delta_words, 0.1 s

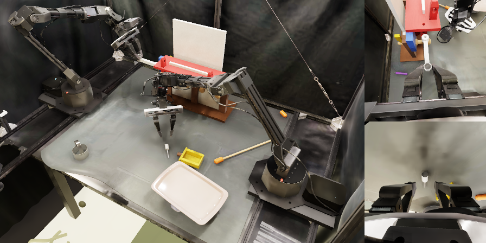R -63 805 800, 8 86 -51, 98 1 17, 32. L -189 642 1119, 60 72 -35, -50 -1 -87, 19. Camera 855, 0 68 74, 100 0 0

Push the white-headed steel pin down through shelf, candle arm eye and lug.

R open 1 L right 3 up 3 near 1 tipaway 0 close 19
